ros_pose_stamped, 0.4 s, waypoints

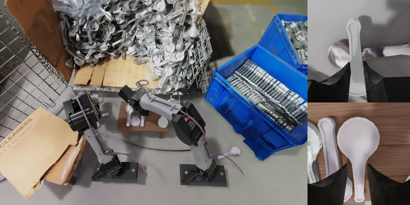R 293 103 175, 41 -5 -91, -2 -100 5, 31. L 329 426 35, 45 27 -85, 22 -96 -19, 21. Camera -126 28 1006, 51 2 -86, 3 -100 0
right_pose: {position: {x: 0.2934, y: 0.1035, z: 0.1747}, orientation: {x: 0.977, y: -0.005, z: 0.210, w: 0.027}}
right_gripper: {position: 0.0313}
left_pose: {position: {x: 0.3294, y: 0.4260, z: 0.0348}, orientation: {x: -0.958, y: -0.084, z: -0.245, w: 0.121}}
left_gripper: {position: 0.0210}

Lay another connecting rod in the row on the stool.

right_pose: {position: {x: 0.2940, y: 0.1043, z: 0.2108}, orientation: {x: 0.972, y: -0.013, z: 0.234, w: -0.007}}
right_gripper: {position: 0.0307}
left_pose: {position: {x: 0.3345, y: 0.4291, z: 0.0584}, orientation: {x: -0.952, y: -0.084, z: -0.263, w: 0.130}}
left_gripper: {position: 0.0000}
